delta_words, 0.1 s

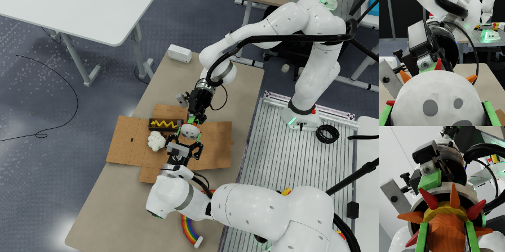R 12 930 558, -34 0 -94, 38 91 -14, 34. L 2 930 522, 33 0 94, 94 0 -33, 78. Camera 1169, 0 86 51, 100 0 0

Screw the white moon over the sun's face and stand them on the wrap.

R up 1 near 6 tipnear 3 tipright 9 close 34 L right 1 away 2 tipaway 0 close 40
